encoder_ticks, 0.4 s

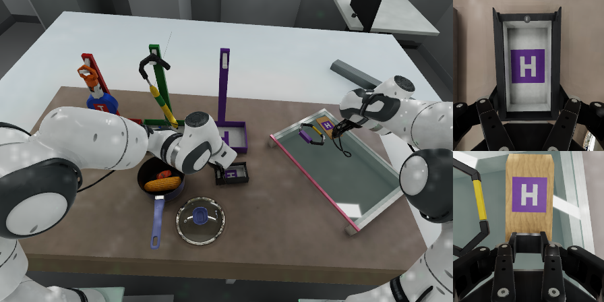R joints -4 21 -7 -108 17 142 -47, 675 -500 83, 23 11 -97, 43 -90 0, 32. L joints -24 21 -20 -120 -5 152 47, 471 -14 21, 4 -26 -97, -99 -15 0, 75. Camera 5 0 851, 57 -2 -82, 4 -100 5
2000,2290,1971,814,2247,3661,1508,32,1774,2284,1825,677,1991,3782,2586,75

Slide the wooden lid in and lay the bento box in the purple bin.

2008,2235,1968,815,2231,3602,1497,1,1774,2284,1825,677,1991,3782,2586,35
